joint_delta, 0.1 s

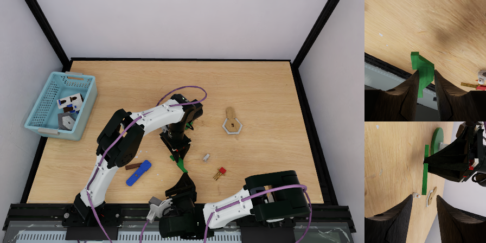R joints 99 100 39 -2 65 -23, 116 -14 80, 87 34 -37, 38 1 92, 35. L joints -47 128 100 -77 6 -80, 209 7 54, -25 12 -96, 54 -81 -24, 21. Camera -152 0 963, 50 -1 -87, 0 -100 1

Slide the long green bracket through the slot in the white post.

R499499501502506501501 L500500500500500500479
